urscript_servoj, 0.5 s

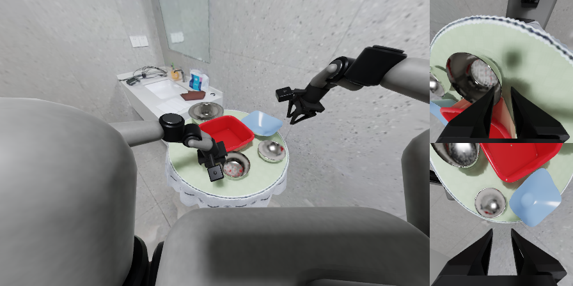R joints -38 82 -19 -137 6 40 -81, 468 -235 199, 14 15 -98, 99 -2 14, 35. L joints -51 64 -66 -132 -35 -21 -60, 359 43 55, 4 -29 -95, -17 94 -30, 31. Torso joints 706. Base. Camera 65 60 482, 70 -1 -71, -1 -100 0
servoj([-0.6682, 1.4367, -0.3238, -2.3987, 0.1021, 0.7033, -1.4154]) # right
rq_move(156) # right
servoj([-0.8847, 1.1105, -1.1464, -2.2953, -0.6183, -0.3694, -1.0435]) # left
rq_move(168) # left
set_torso([0.706])
set_base([0.000, 0.000, 0.0000])

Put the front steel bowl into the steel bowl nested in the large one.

rq_move(153) # right
servoj([-0.8832, 1.1062, -1.1464, -2.2954, -0.6306, -0.3649, -1.0424]) # left
rq_move(255) # left
set_base([0.000, 0.000, 0.0003])
